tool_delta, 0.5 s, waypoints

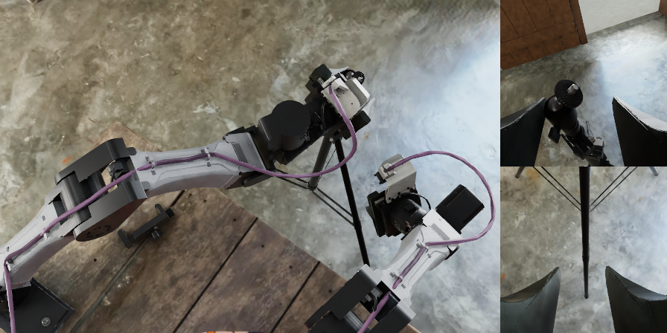R 255 1191 309, -38 64 67, 87 2 48, 45. L 181 961 456, 76 1 65, 64 20 -75, 66. Camera 1143, 0 95 31, 100 0 0

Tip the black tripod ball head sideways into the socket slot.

R500500500500500500501 L529501498503500564501
